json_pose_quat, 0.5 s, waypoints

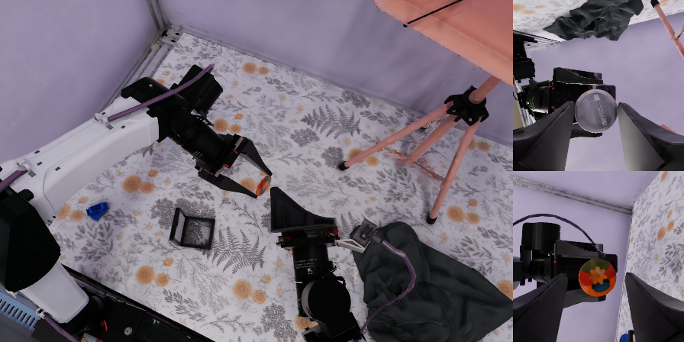R 337 30 204, 88 47 5, 17 -21 -96, 59. L 349 88 190, 0 -76 -65, 96 -18 20, 42. Camera 152 1 760, 35 16 -92, 41 -91 0
{"right": {"position": [0.337, 0.030, 0.204], "rotation": [0.566, -0.631, 0.273, -0.455], "gripper": 0.059}, "left": {"position": [0.349, 0.088, 0.190], "rotation": [0.329, 0.723, 0.551, -0.254], "gripper": 0.042}}

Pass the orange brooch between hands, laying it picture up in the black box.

{"right": {"position": [0.345, 0.057, 0.202], "rotation": [0.568, -0.630, 0.278, -0.451], "gripper": 0.058}, "left": {"position": [0.351, 0.088, 0.193], "rotation": [0.332, 0.724, 0.550, -0.252], "gripper": 0.032}}
